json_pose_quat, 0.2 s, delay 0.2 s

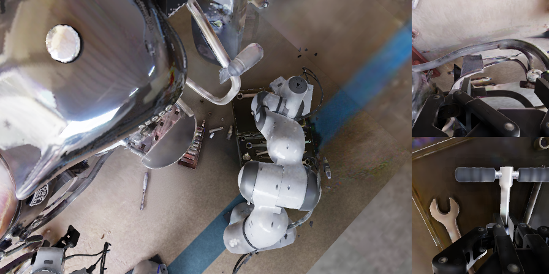R 368 -648 29, -7 -2 -100, -75 66 4, 15. L 348 323 367, 47 1 -88, -2 100 0, 89. Camera 314 -201 1399, 8 -6 -100, -50 -87 1
{"right": {"position": [0.368, -0.648, 0.029], "rotation": [0.038, 0.415, -0.909, -0.003], "gripper": 0.015}, "left": {"position": [0.348, 0.323, 0.367], "rotation": [0.242, -0.011, 0.970, 0.000], "gripper": 0.089}}

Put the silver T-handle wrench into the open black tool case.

{"right": {"position": [0.379, -0.665, 0.021], "rotation": [0.041, 0.418, -0.907, 0.019], "gripper": 0.003}}
